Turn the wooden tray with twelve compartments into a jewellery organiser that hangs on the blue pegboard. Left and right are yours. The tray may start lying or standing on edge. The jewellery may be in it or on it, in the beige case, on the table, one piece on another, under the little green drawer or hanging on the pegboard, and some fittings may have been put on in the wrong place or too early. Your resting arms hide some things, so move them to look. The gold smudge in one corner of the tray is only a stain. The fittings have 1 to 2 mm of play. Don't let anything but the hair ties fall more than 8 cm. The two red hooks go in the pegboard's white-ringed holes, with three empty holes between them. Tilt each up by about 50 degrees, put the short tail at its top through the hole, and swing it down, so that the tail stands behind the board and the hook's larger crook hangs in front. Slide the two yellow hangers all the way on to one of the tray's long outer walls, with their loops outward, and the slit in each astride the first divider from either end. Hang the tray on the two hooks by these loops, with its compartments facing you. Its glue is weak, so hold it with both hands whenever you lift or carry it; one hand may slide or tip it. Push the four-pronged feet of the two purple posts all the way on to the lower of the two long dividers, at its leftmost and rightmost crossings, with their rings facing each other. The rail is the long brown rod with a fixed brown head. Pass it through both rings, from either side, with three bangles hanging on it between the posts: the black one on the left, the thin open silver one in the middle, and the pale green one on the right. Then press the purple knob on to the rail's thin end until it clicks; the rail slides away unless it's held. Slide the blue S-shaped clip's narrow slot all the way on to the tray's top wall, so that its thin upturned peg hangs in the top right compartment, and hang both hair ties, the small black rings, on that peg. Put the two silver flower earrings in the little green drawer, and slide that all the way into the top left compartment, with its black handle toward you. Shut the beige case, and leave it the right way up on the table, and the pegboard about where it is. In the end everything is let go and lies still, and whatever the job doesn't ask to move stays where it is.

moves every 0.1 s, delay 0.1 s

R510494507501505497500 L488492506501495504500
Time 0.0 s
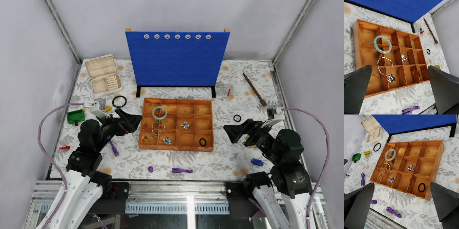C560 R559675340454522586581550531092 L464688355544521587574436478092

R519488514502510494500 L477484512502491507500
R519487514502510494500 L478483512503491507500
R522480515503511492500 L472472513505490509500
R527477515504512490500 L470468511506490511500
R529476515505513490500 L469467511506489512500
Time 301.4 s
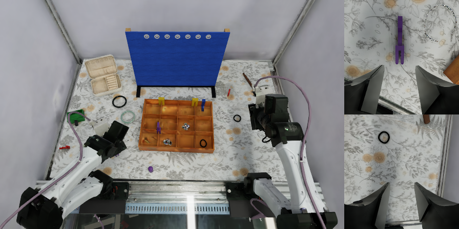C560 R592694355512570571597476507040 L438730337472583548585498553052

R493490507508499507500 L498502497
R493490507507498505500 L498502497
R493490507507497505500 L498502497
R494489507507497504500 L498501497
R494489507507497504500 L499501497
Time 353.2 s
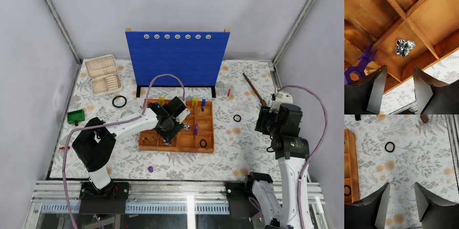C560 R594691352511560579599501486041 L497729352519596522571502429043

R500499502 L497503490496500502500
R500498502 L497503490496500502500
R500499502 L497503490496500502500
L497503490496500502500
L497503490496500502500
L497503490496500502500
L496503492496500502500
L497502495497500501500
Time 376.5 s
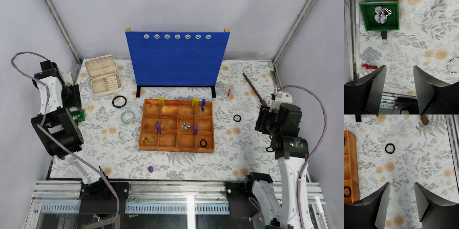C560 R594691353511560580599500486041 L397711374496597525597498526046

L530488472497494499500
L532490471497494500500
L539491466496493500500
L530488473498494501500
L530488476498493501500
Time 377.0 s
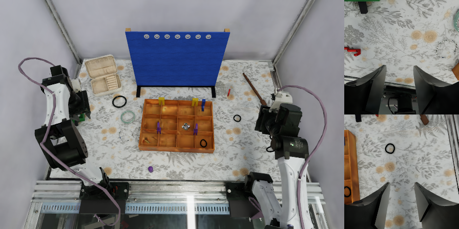C560 R594691353511560580599500486041 L410709365498598522596496528046

L532492475497491501500
L540496471495491500500
L532495475496492501500
L530494477497490501500
L532495478496488502500
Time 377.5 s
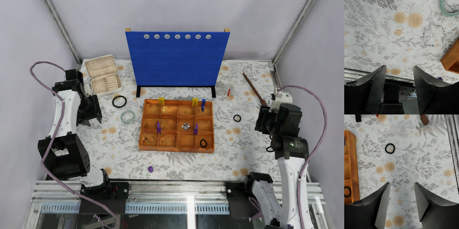C560 R594691353511560580599500486041 L422709359498598519594495533046

L540498475495487502500
L531497479496489502500
L529496479497487503500
L529496480497485503500
L538497478496485504500
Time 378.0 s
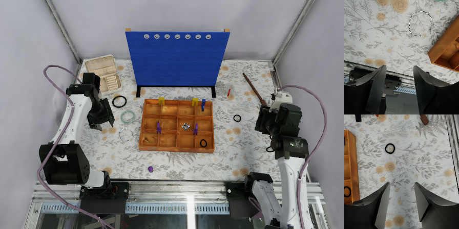C560 R594691353511560580599500486041 L436709354497599516591496540046

L529497480497487503500
L528496483497486504500
L528496485498484506500
L536495486499484507500
L528494489499487506500
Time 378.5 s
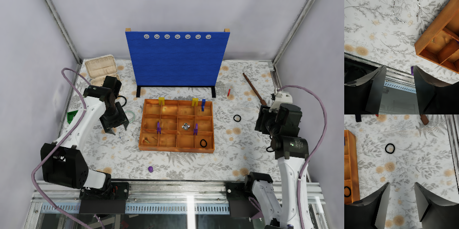C560 R594691353511560580599500486041 L452709349496599513588498548046

L526493498500486506500
L527490507502485506500
L535489511503486507500
L527490507503489506500
L525492509503489506500
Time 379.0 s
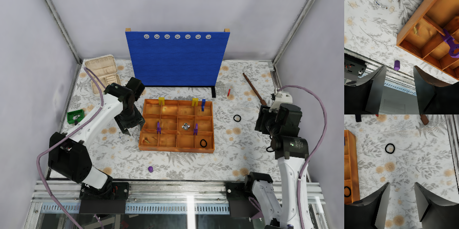C560 R594691353511560580599500486041 L467709350493599511583500556046

L525492510503489506500
L533492514503490506500
L526493511503492506500
L524495511503492506500
L524496511504492506500
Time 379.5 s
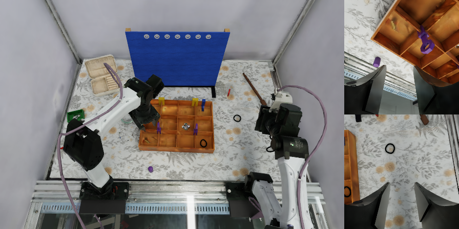C560 R594691353511560580599500486041 L479709355490599511579501562046

L532497514504492506500
L524498510504494505500
L523501510503494506500
L523502510504494506500
L532502515505494505500
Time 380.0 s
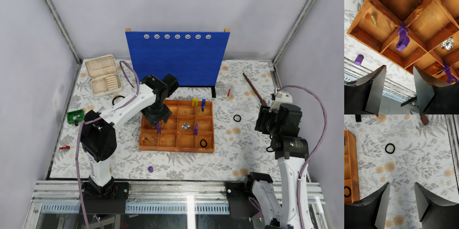C560 R594691353511560580599500486041 L492711360488599512576501565046

L524502510504495505500
L522505508503495505500
L522506509504494506500
L530509512504495506500
L523507508504496506500
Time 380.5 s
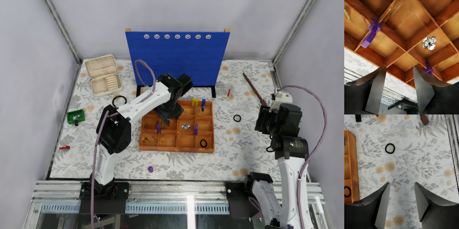C560 R594691353511560580599500486041 L505716366488598514574500568046

L521511505503496506500
L517510505504496506500
L520509508505496505500
L519510506504497505500
L510506502503497505500
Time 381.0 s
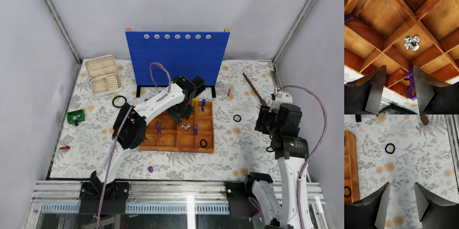C560 R594691353511560580599500486041 L516724369487598514572500569046

L506503501503497505500
L503501500503497505500
L505500500504497505500
L504502499504498505500
L503502499503498506500
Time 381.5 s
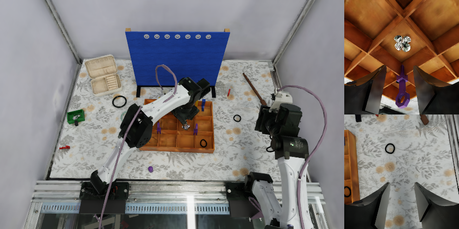C560 R594691353511560580599500486041 L520728370487598515571499570046

L502501499503498505500
L502500501504498505500
L500500499503498505500
L500498499504499505500
L499497499503499505500
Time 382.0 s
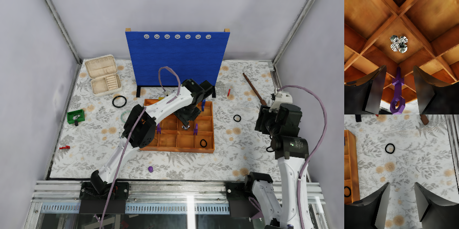C560 R594691353511560580599500486041 L523730371486598514571500571046

L498495498503499505500
L497494499503499505500
L495494498503499505500
L495495497503499505500
L494495497503499506500
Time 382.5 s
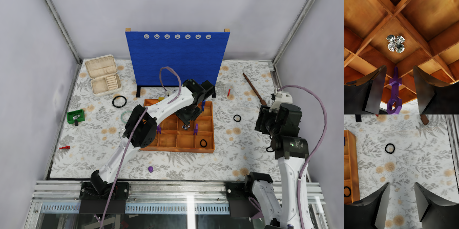C560 R594691353511560580599500486041 L523730371486598515571499571046

L494495497503499506500
L495495497503499505500
L495495497503499505500
L495495496503499505500
L495495496503499505500
L495495496503499505500
L495495497503499505500
L494495497503499505500
L494495497502499505500
L494495497502499505500
L494495497502499504500
L495495498502499504500
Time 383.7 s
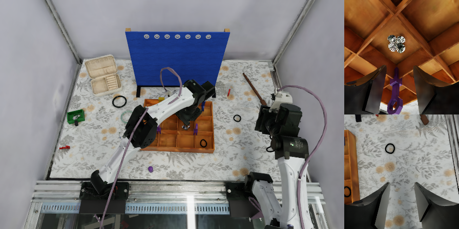C560 R594691353511560580599500486041 L523730371485598516571499571046

L496495498502499504500
L496495498502499504500
L496495498501499503500
L496495498501499503500
L497495498502499503500
L497495498502499503500
L497495498502499503500
L495502500502499503500
L495508501502499503500
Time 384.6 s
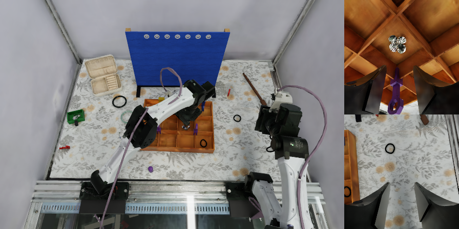C560 R594691353511560580599500486041 L523730371484597516570500571046

L494510501
L496511502
L498508505
L499506506504500499500
L498505506504500499500
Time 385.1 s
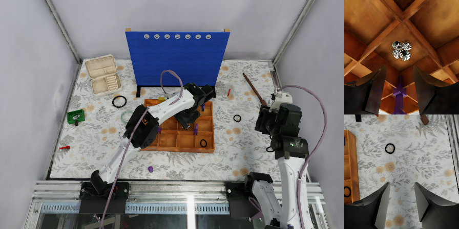C560 R594691353511560580599500486041 L521736370482597515570502571046

L498504506504500499500
L499499508504500498500
L499497507504500498500
L498494506503500499500
L499492504
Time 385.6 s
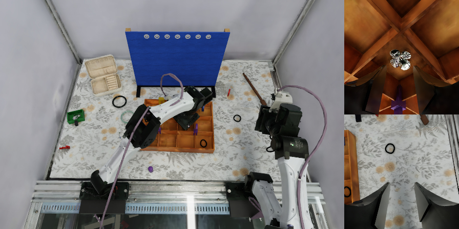C560 R594691353511560580599500486041 L521741371481597516570502571045

L499490504
L499490504
L499490504
L499490504
L499490504
L500491503
L500491502
L500491502
L500491502
L500492502
L499493502
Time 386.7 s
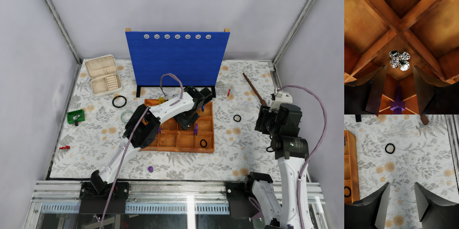C560 R594691353511560580599500486041 L521740371481597516570501571045

L499493502
L499493502
L500493501
L500493501
L500493501
L499493502
L499493502
L499493502
L499494501
L499495501
L499495501
L499495501
L499495501
L499495501
L499496501
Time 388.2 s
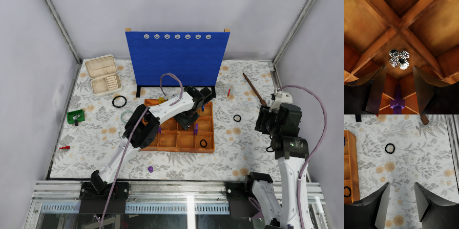C560 R594691353511560580599500486041 L521739372482597517570500571045

L499498501
hold
L499502499
L499502499
L499502499
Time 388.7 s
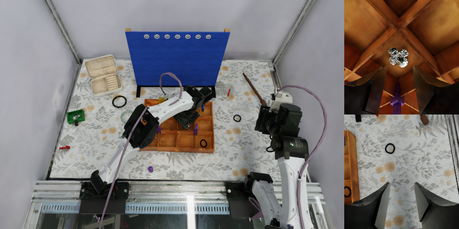C560 R594691353511560580599500486041 L521738372482597518570500571045

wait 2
L499504501
L498507502
L498507502
L499507502
L499507504
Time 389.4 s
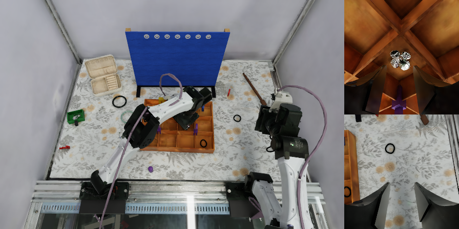C560 R594691353511560580599500486041 L520740371482597518570500571045

L499506504
L499504503
L499502503
L499502503
L499502502
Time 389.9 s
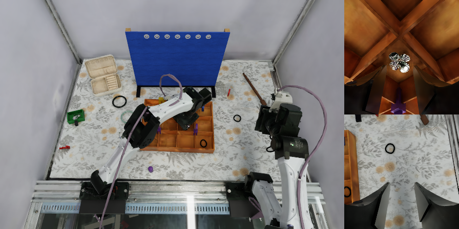C560 R594691353511560580599500486041 L520741372482597518571500571045

L499502502
L499502502
L498502502
L499502502
L499502502
L498502502
L498502502
L498502502
L499501502
L499501502
L499501502
L499501502
L499501502
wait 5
L501504500
L501507500
L501509500
L501512499
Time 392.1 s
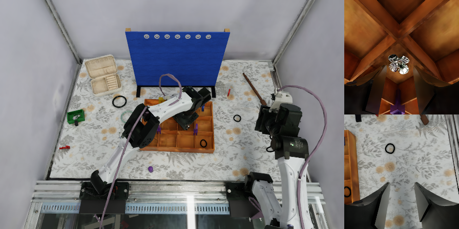C560 R594691353511560580599500486041 L520741373483597519570499571045

L499515498
L498514497
L499512498
L500510498
L500510499
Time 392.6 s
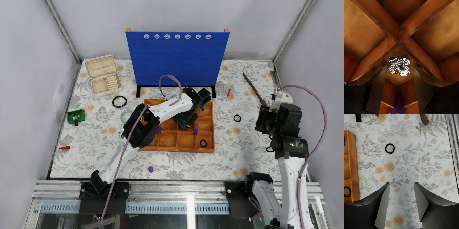C560 R594691353511560580599500486041 L520742372482597518571500571045

L500510499
L500510499
L500510499
L500510499
L500509499
L500509499
L500508499
L500508499500499501495
L500508499500499501495
L499508499499500501494
L499507499499500501494
L499507498499500501494
L498506497499499501494
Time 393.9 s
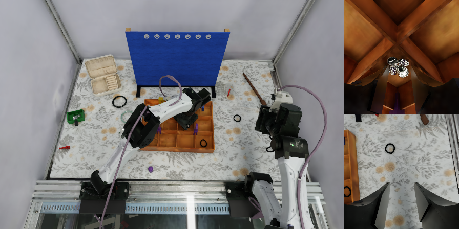C560 R594691353511560580599500486041 L521743373483597519571498571035

L497506497498499502494
L497506497498499502494
L498506497499500501494
L498506497499500501494
L498506497499500501495
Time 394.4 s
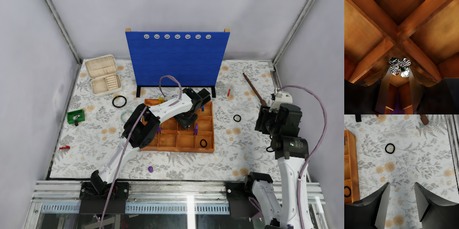C560 R594691353511560580599500486041 L520743373483597519571499571030

L498506497499499501495
L498506497499499501507
L498506498
L498506497
L498506497
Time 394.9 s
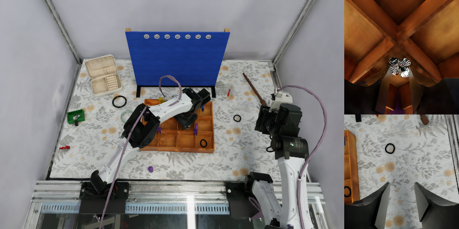C560 R594691353511560580599500486041 L520743373483597519571499571030

L498506497
L498506497
L498506497
L498506497
L498503497
L498500497
L498500497
L498499497
L499499498
L499498498
L499497498
L499496498
L499487498
L499478498
L493460496499500501500
L486445494
L470436487497501502500
L458428482497502501500
L465440484
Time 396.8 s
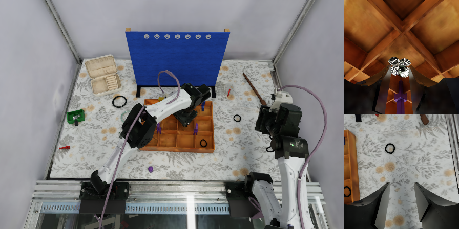C560 R594691353511560580599500486041 L517730372483597519571499571030

L459448477497503501500
L455460470495504502500
L450471465493504504500
L451471466494503502500
L457471469496503500500
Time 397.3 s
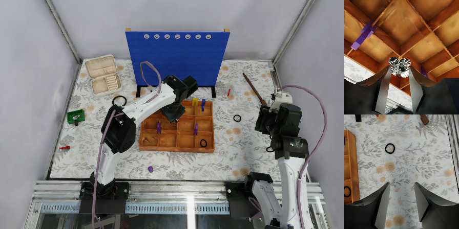C560 R594691353511560580599500486041 L501715365483597519572500569030

L459477468495504499500
L459483468495504499500
L459487469494505499500
L459490471494506499500
L461492474495507497500
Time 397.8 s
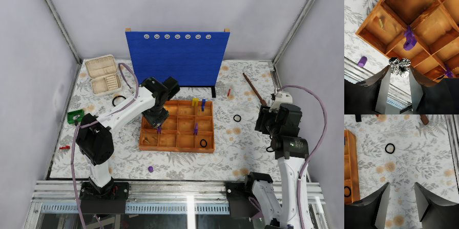C560 R594691353511560580599500486041 L483708356482597516574502567030

L461494474495507497500
L461497477495509496500
L461498480495510496500
L461500482494512496500
L461501487494514495500
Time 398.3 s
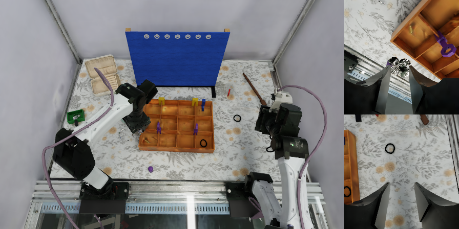C560 R594691353511560580599500486041 L465708348484598513578505562030

L461501491495517495500
L461502494495519494500
L462501498497521494500
L462500502498522494500
L463498506499523493500
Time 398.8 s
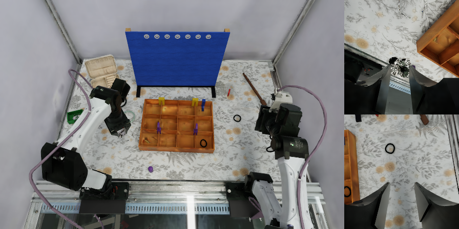C560 R594691353511560580599500486041 L446709347489599511586504551030

L464497510500523494500
L465497512501524494500
L465497514502524494500
L479497512502519495500
L479496517503518495500
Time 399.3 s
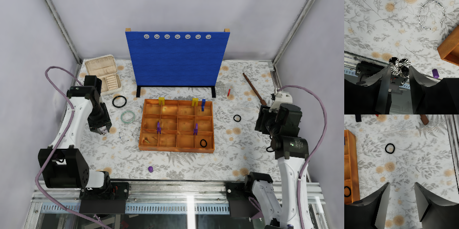C560 R594691353511560580599500486041 L429709349493599511594502535030

L477493522505518496500
L470491528507518496500
L465492531507516497500
L467493533507516497500
L468494535507516497500
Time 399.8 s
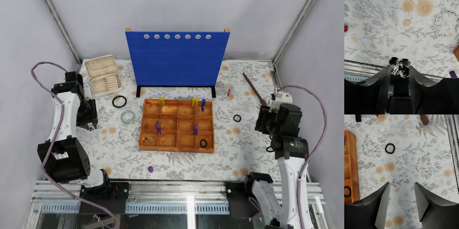C560 R594691353511560580599500486041 L416708355495599515598501521030

L469495538507514497500
L470496540507513497500
L471497541507512497500
L472501542506510497500
L473504542506509497500
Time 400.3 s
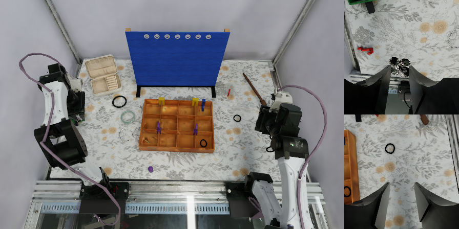C560 R594691353511560580599500486041 L401708367496598518599502510030

L474506543506508497500
L475512541506508497500
L475516539506507497500
L476519537506506497500
L479525534506506497500
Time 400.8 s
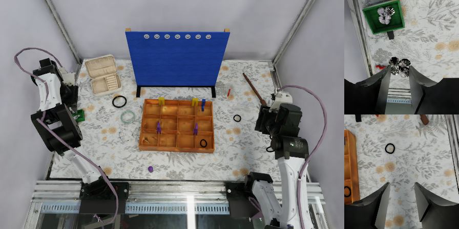C560 R594691353511560580599500486041 L389715378497598519600502505030

L483526530507505497500
L487525527507505497500
L490521524507504497500
L495515519506504497500
L499515515505503496500
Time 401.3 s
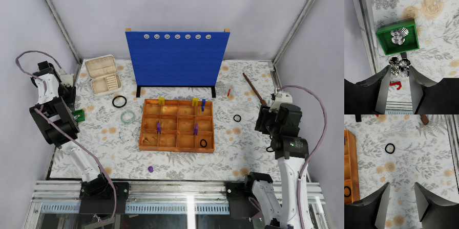C560 R594691353511560580599500486041 L382724384496598521600504502030

L502515512504503496500
L504517509504502495500
L505519507503502495500
L505518506502502495500
L505515508503502495500
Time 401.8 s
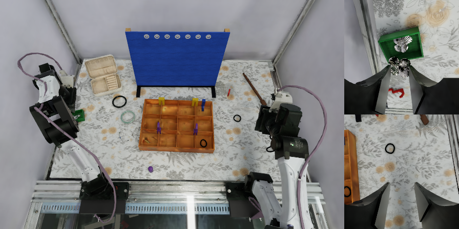C560 R594691353511560580599500486041 L382728385495597523600504501030

L504515508503502495500
L505515507502502495500
L506513506502502495500
L506510506502502495500
L506508505502501495500
